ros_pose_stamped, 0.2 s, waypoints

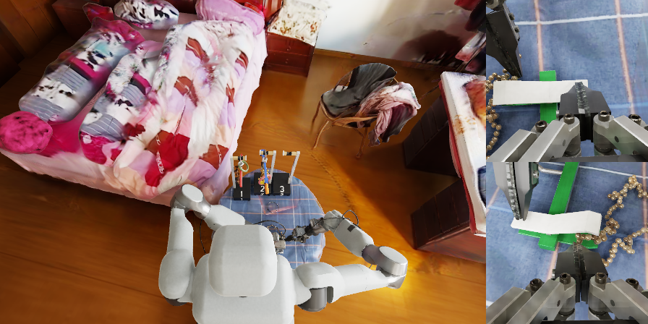R 290 -220 22, -13 71 -69, 98 19 0, 4. L 232 -192 28, -2 -50 -86, -100 2 1, 0. Camera -100 -13 1442, 53 2 -84, 2 -100 -1
right_pose: {position: {x: 0.2896, y: -0.2198, z: 0.0217}, orientation: {x: -0.584, y: -0.710, z: -0.252, w: 0.302}}
right_gripper: {position: 0.0042}
left_pose: {position: {x: 0.2316, y: -0.1917, z: 0.0277}, orientation: {x: 0.676, y: -0.689, z: 0.180, w: 0.188}}
left_gripper: {position: 0.0000}

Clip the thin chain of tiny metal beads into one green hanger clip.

right_pose: {position: {x: 0.2855, y: -0.2204, z: 0.0196}, orientation: {x: -0.586, y: -0.709, z: -0.248, w: 0.304}}
right_gripper: {position: 0.0000}
left_pose: {position: {x: 0.2316, y: -0.1917, z: 0.0276}, orientation: {x: 0.676, y: -0.690, z: 0.180, w: 0.188}}
